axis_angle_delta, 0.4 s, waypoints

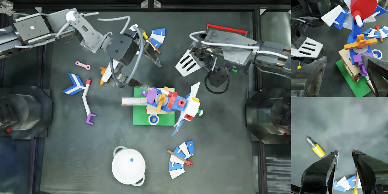R 188 -141 60, 4 3 -100, -65 76 0, 21. L 104 -10 231, -40 -78 -49, -87 48 -7, 56. Camera 2 -4 694, 9 2 -100, 1 -100 -2

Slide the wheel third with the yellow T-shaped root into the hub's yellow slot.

right position: -1.5 -2.7 -0.9; rotation: -0.90 0.43 -0.11 1.4; gripper: 2.1
left position: 2.7 0.3 -1.7; rotation: 0.76 -0.55 -0.34 5.3
